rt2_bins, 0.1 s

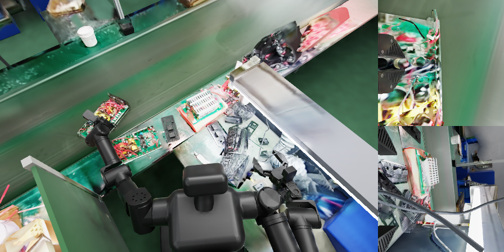R 265 -334 235, 93 27 -26, 27 -96 -4, 108. L 625 614 36, 34 49 -80, 82 -57 0, 19. Camera -132 48 1278, 49 -2 -87, -9 -100 -2

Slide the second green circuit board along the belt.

0 128 128 128 128 128 128 0 127 129 128 128 128 127 255
